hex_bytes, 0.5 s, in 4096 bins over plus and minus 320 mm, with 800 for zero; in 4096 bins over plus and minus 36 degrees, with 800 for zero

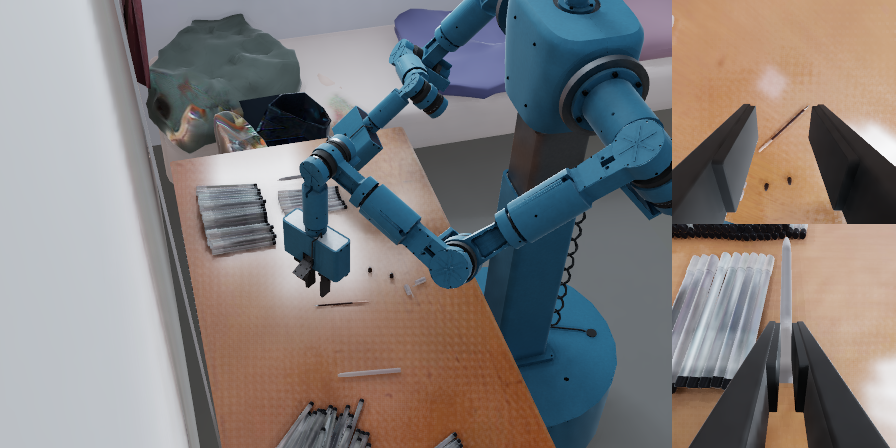R -28 1493 1755, -69 70 -17, -24 -1 97, 7. L -37 1417 1306, 1 100 -1, -75 1 67, 32. Camera 1533, 0 69 72, 100 0 0

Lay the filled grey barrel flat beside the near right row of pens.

7B08008547FF7FE804FFF8008008008008008008C9
